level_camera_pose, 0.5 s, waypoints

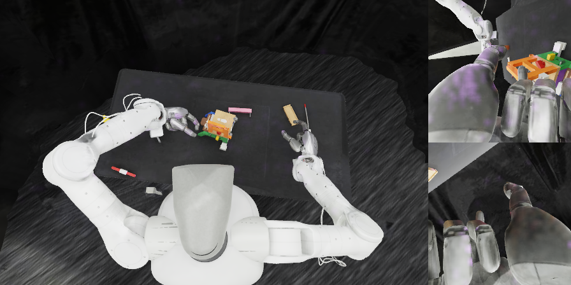R 333 1137 416, -55 48 69, -75 7 -65, 58, tips -53 -63 201, -50 -132 202, -24 -78 98, -3 -82 92, 18 -87 80. L -87 1020 362, 62 56 -55, 11 64 76, 36, tips -47 71 198, -46 115 198, -25 75 101, -5 78 96, 15 80 86. Camera 1288, -1 96 30, 100 1 0
R583784354445548569425507435058t500500500i500500500m500500500r500500500l500500500 L478755341562556445511564576036t500500500i500500500m500500500r500500500l500500500

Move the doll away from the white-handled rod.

R618804330468564570409500458061 L478755341562556445511564576038
